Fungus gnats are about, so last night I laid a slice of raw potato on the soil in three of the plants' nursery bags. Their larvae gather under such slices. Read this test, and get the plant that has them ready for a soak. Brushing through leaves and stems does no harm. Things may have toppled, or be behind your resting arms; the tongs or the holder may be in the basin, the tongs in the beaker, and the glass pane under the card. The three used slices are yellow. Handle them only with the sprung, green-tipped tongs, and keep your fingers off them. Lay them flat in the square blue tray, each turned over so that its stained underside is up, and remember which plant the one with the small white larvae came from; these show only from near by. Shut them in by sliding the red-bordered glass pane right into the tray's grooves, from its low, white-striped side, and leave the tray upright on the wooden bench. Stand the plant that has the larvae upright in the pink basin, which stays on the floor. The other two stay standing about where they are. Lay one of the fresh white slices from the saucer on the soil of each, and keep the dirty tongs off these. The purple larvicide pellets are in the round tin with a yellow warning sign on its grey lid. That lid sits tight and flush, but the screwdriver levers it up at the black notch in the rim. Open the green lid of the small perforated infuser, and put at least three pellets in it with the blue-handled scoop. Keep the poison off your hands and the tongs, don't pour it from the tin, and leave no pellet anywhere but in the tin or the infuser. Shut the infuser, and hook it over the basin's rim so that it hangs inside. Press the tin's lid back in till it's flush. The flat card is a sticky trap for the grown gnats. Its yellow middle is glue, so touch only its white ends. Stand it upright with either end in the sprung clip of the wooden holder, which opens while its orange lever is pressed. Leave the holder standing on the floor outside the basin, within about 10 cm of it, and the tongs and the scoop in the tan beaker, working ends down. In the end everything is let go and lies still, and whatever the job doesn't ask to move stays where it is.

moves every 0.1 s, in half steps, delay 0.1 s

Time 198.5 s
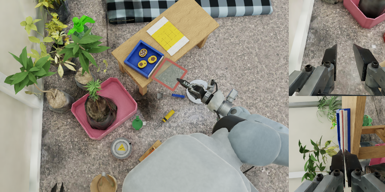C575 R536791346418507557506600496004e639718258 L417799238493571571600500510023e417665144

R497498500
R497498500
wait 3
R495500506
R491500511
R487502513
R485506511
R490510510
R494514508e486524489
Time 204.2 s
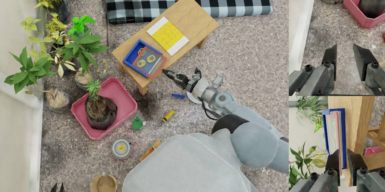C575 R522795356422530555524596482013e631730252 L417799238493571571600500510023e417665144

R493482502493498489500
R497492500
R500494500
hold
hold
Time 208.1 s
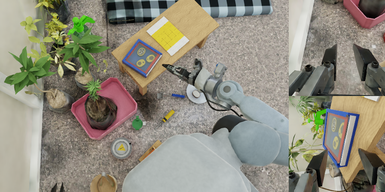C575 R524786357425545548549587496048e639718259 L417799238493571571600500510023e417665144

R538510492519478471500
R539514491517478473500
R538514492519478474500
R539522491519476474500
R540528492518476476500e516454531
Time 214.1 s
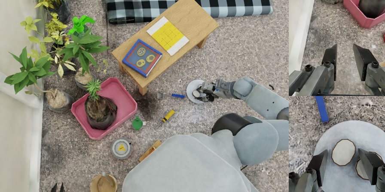C575 R568856346446583514525500597048e634727279 L417799238493571571600500510023e417665144

hold
hold
R500500500500500500475
R500500500500500500475
R500500500500500500481
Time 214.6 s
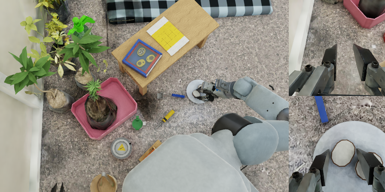C575 R568856346446583514525500597036e634727279 L417799238493571571600500510023e417665144

R500500500500500500488
R500500500500500500488
R500500500500500500488
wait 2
R500490500
R500478500
R493446505
R490420510500498500490
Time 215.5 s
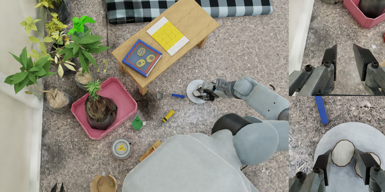C575 R568853346446583514525500597036e635725279 L417799238493571571600500510023e417665144

R479396519502494501490
R472386521502490501490
R461384525502486501490
R454386524502484501490
R448390525502478501490
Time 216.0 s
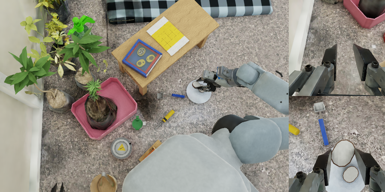C575 R562826352445583510518500598036e642710284 L417799238493571571600500510023e417665144

R444392524500476500490
R439394527500472500490
R433396525502468501490
R430402525502466501490e486446587
R424406523502466501490e477440597
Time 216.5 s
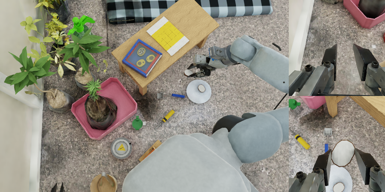C575 R549803357445583497496501600036e641700297 L417799238493571571600500510023e417665144

R420416522502466501490
R415422518500466500490
R422440519500472500490
R432456517503480500490
R444470511501484498490
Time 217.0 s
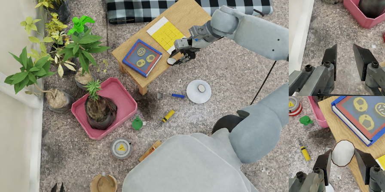C575 R527783363447583482468500595036e631683322 L417799238493571571600500510023e417665144

R464480506500490500490
R460486508500494500490
R445488504498494499490
R432482507501490498490
R432490507e445478545
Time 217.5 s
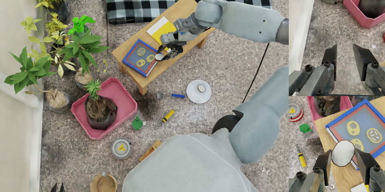C575 R513777365448583478461500592036e619672335 L417799238493571571600500510023e417665144

R431498505498502499490e447492539
R426502501
R457502498
R457508498500504500490
R443514500500510500490
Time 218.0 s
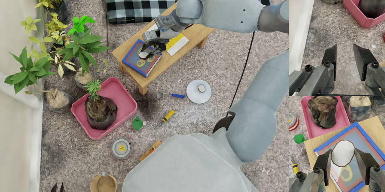C575 R500777366448583479462500593036e607669344 L417799238493571571600500510023e417665144

R427514497500508500490
R457510496
R458516497498508499490e472514516
R443522500498514499490e464520519
R427524491500512500490
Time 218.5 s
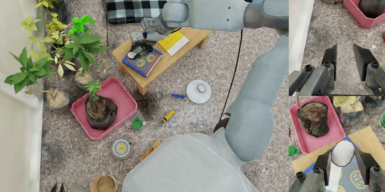C575 R486780367447583484471500596036e598669349 L417799238493571571600500510023e417665144

R457518493500506500490
R459522493500508500490
R447530498500514500490
R432534488497512500490
R457526493498508499490
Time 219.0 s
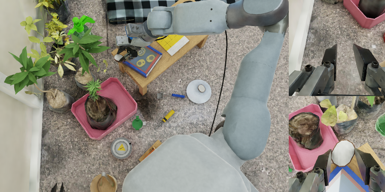C575 R472785366445583490481500598036e587672353 L417799238493571571600500510023e417665144

R460528495500508500490e467528509
R447534495500512500490e460536511
R436542486497512500490
R456528490497506500490
R461532494500506500490
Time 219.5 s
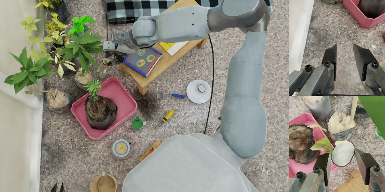C575 R458793364445583494489500599036e574679356 L417799238493571571600500510023e417665144

R450538498500510500490
R439546486498508499490
R459532493
R461534494500504500490e464536499
R454542496500506500490e457544496
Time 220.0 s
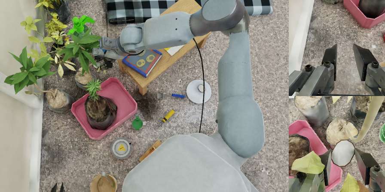C575 R447801365444583498496499600036e562686357 L417799238493571571600500510023e417665144

R442550486497504500490
R461536491
R463536498500504500490
R457546496
R447554485
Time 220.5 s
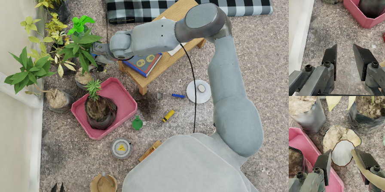C575 R437810363444583499499500600036e552694356 L417799238493571571600500510023e417665144

R465540492
R476536498
R478536498
R481538492e479538485
R487534494e486534486
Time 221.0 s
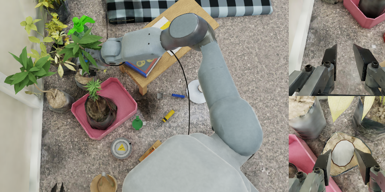C575 R428821361444583499498500600036e542702352 L417799238493571571600500510023e417665144

R490524497
R493518496
R495516496
R500518497
R498518496
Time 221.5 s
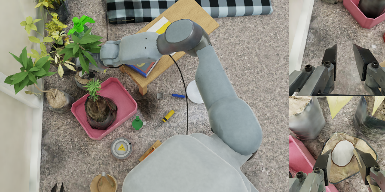C575 R427825361444583500499500600036e539706350 L417799238493571571600500510023e417665144

R500518497
R501516496
R503516497
R501510496
R501506496
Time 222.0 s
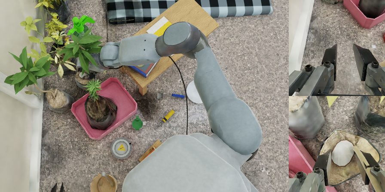C575 R426828361444583500499500600036e538708350 L417799238493571571600500510023e417665144

R499502494
R499502494
R499502494
R501502496
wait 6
R500502500500500500515
R500500500500500500515
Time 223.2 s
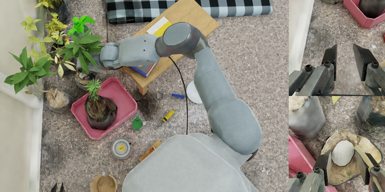C575 R426829361444583499499500600037e538708349 L417799238493571571600500510023e417665144

R500500500500500500512
hold
hold
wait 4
R502488501
R502478501
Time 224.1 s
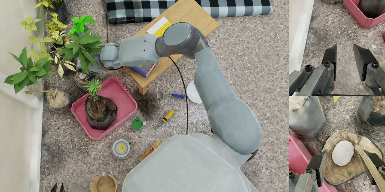C575 R427828360445583499499500600049e540707350 L417799238493571571600500510023e417665144

R509450502
R514430499
R527412486500506503500
R537406474500510503500
R554408456498510499500
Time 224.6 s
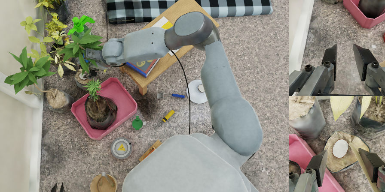C575 R432815361445583502502499600049e548700354 L417799238493571571600500510023e417665144

R559408453500512500500e592464514
R567410454499512502500e596468506
R573416452499512502500
R575420456500514503500
R578422455499516502500
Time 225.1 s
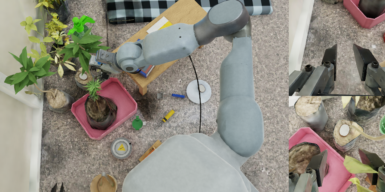C575 R450794353446584510515498599049e571690356 L417799238493571571600500510023e417665144

R587430457499516502500
R587430460500516503500
R582446464500516503500e579472477
R567458469502512501500e565476478
R566468474500512500500
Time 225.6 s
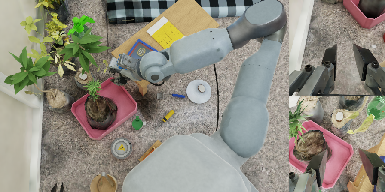C575 R471779346448583519531497595049e593684351 L417799238493571571600500510023e417665144

R540482483500508500500
R543488486500508503500
R560488487500512503500
R576488483500514500500
R542492483500508500500
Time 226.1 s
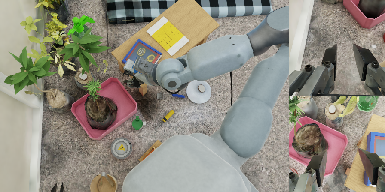C575 R485775343449582526540496592049e606682345 L417799238493571571600500510023e417665144

R544498487500508500500
R562502491502512501500
R578506487500516503500
R550506487499510502500
R550514489497508500500
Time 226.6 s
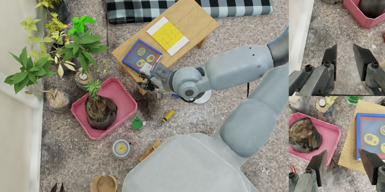C575 R499774341451581532549496587049e619681335 L417799238493571571600500510023e417665144

R559516497502512501500
R575524494500516500500
R570530490499514502500
R569536495499512502500
R573540496499514502500
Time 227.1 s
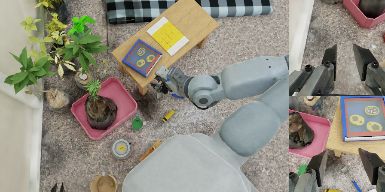C575 R513778341453579538558495582049e630679324 L417799238493571571600500510023e417665144

R549526497500510500500
R548532498498508499500
R552538506502510501500
R570550506500514500500
R548536501498508499500
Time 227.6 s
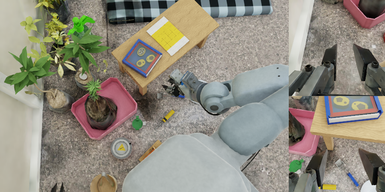C575 R527787342455578544566496575049e635676317 L417799238493571571600500510023e417665144

R547538503500508500500e496488505
R549542509503510503500e491490514
R566558505500510500500
R543538504498506499500
R542540503500506497500
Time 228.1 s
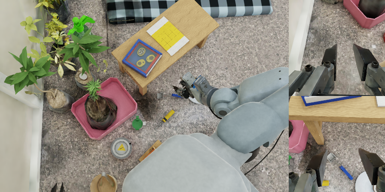C575 R539797343457577547571497570049e634675318 L417799238493571571600500510023e417665144

R543546507502508501500
R559560507500510500500
R542540506500506500500
R539540506500506500500
R544550510502508501500
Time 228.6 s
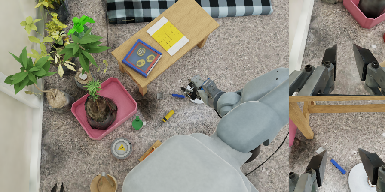C575 R547805345458575551575497566049e631677322 L417799238493571571600500510023e417665144

R555564509501510498500
R543546504501506498500
R542546506500506500500
R545552511502508501500
R552564512500508500500
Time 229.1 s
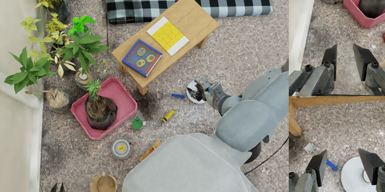C575 R556816348460573555579499561049e625683329 L417799238493571571600500510023e417665144

R539546506
R539544509501504498500e489532507
R540552512502506501500e485544506
R548564514502508501500
R534542510
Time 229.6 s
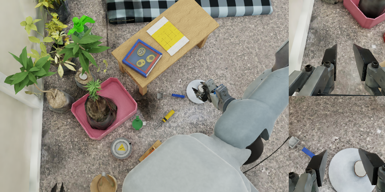C575 R566830350462572557583500556049e620693333 L417799238493571571600500510023e417665144

R531538510503504500500
R527540512
R531542510500506500500
R527534512
R518526510502504501500
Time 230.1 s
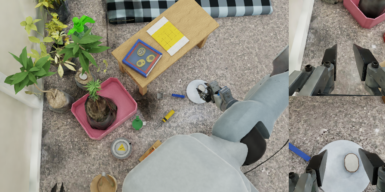C575 R572839352463572559585500553049e621700330 L417799238493571571600500510023e417665144

R515520507e511518480
R513516503
R512514505
R509514505500502500500
R511514506
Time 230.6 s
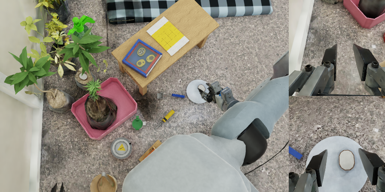C575 R574843353463571560585500552049e623704327 L417799238493571571600500510023e417665144

R508512506
R509510505502502501500
R505506504e510508485
R503504500
hold
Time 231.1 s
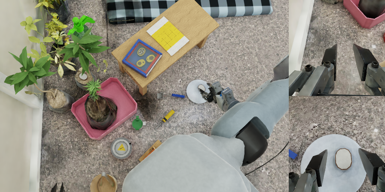C575 R576845354464571561586500551049e624706325 L417799238493571571600500510023e417665144

hold
hold
R500508500
R500516500
R500526500
R502530504
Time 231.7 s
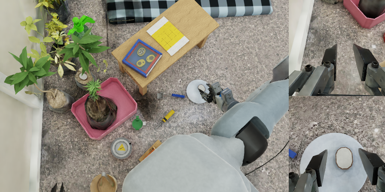C575 R575848354463571560586500552049e624709324 L417799238493571571600500510023e417665144

R502526504e509524476
R503516503e513516475
R506512502
R504514501
R502516501
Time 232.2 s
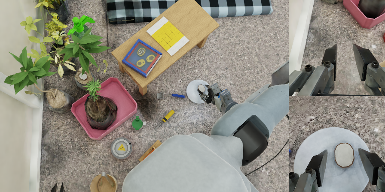C575 R575853354463571560586500552049e624713321 L417799238493571571600500510023e417665144

R503516503e509514479
R503510503e513510477
R506506502
R504508501
R500506500
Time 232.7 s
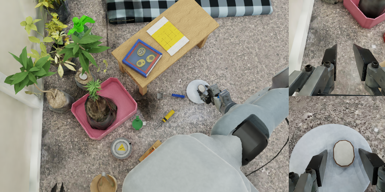C575 R575856354463571561586500551049e625715317 L417799238493571571600500510023e417665144

hold
hold
hold
R500500500500500500471
R500500500500500500471
